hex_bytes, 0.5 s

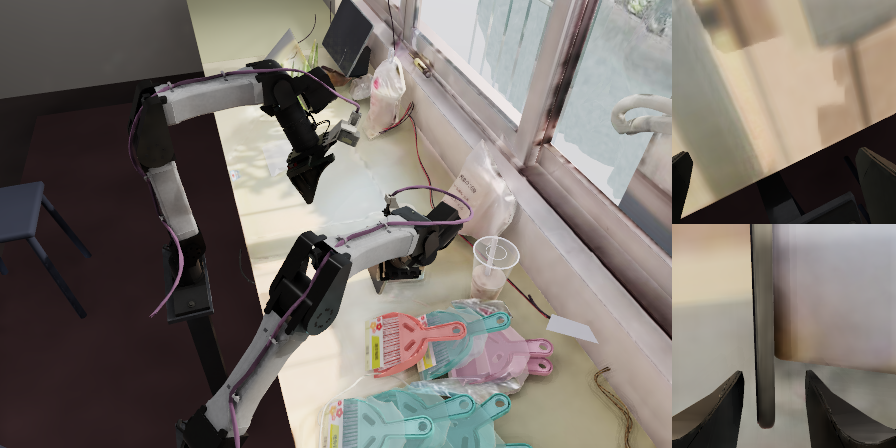R 103 848 746, -27 74 61, 96 18 21, 33. L -56 697 856, 44 86 -26, -4 -27 -96, 86. Camera 903, -1 68 73, 100 1 0

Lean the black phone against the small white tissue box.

9586665406FF80372E9B1800800800800800800000
